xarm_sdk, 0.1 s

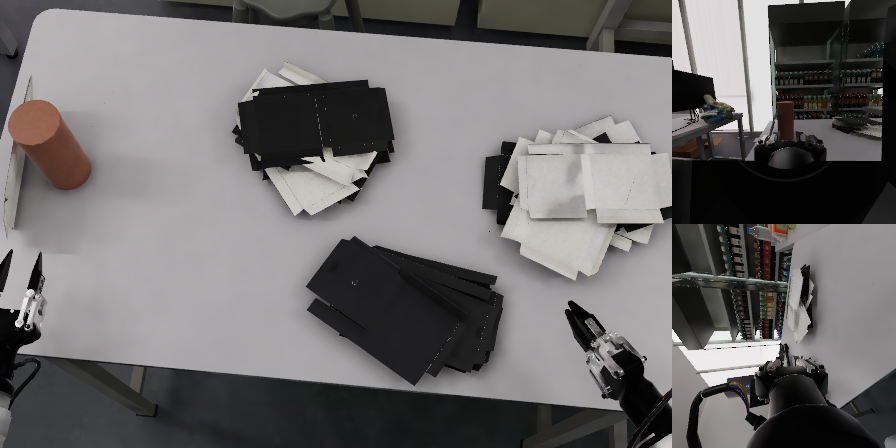R 448 -323 119, 80 57 -21, -17 -12 -98, 25. L 430 415 94, 99 5 -12, 5 -100 -1, 39. Camera 141 -54 1117, 36 5 -93, 14 -99 0
right.set_servo_cartesian([447.5, -323.2, 118.9, -102.0, 0.3, -54.6])
right.set_gripper_position(244)
left.set_servo_cartesian([429.6, 415.1, 94.0, -173.2, -83.0, -3.8])
left.set_gripper_position(388)

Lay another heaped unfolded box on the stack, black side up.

right.set_servo_cartesian([447.4, -323.1, 118.8, -102.1, 0.3, -54.6])
right.set_gripper_position(237)
left.set_servo_cartesian([431.4, 435.8, 96.8, -142.6, -78.7, -32.1])
left.set_gripper_position(393)
